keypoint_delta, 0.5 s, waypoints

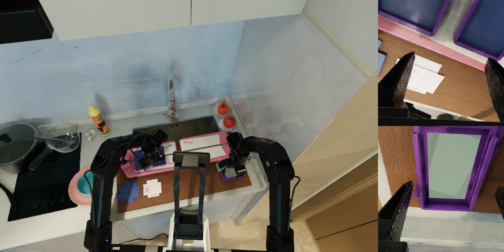R 240 1020 457, -1 100 3, -28 -3 96, 86. L -164 992 459, -4 100 5, 83 1 55, 71. Camera 1071, 1 82 57, 100 -1 0

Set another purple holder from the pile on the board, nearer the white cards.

R502509500490499528509503464 L489500430490499503524501477
